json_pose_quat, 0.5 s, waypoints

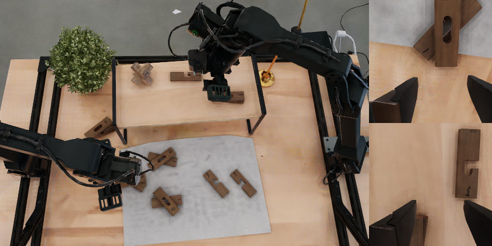R 187 -44 203, 0 30 -95, 100 5 2, 45. L -48 220 66, 0 -1 -100, -97 -24 0, 46. Camera -201 26 926, 35 -2 -94, -2 -100 1
{"right": {"position": [0.187, -0.044, 0.203], "rotation": [0.106, -0.681, -0.716, -0.111], "gripper": 0.045}, "left": {"position": [-0.048, 0.220, 0.066], "rotation": [0.003, 0.787, -0.617, 0.003], "gripper": 0.046}}

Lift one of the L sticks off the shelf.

{"right": {"position": [0.199, -0.042, 0.202], "rotation": [0.112, -0.689, -0.708, -0.109], "gripper": 0.046}, "left": {"position": [-0.050, 0.213, 0.061], "rotation": [-0.004, 0.790, -0.613, -0.003], "gripper": 0.045}}
